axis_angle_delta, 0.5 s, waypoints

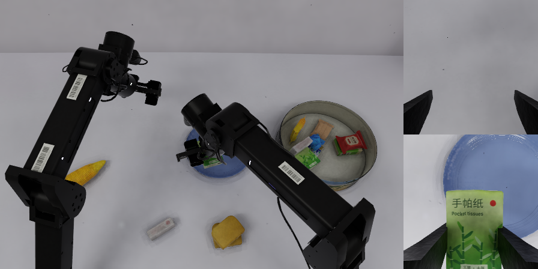R 367 -14 120, 30 10 -95, 34 -94 0, 45. L 525 185 150, 44 -10 -89, -22 -97 0, 87. Camera 16 -1 788, 52 1 -86, 2 -100 0

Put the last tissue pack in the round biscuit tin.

right position: 7.7 -18.0 0.0; rotation: 0.03 -0.01 -1.00 21.6; gripper: 4.0
left position: 0.0 0.0 0.0; gripper: 8.8
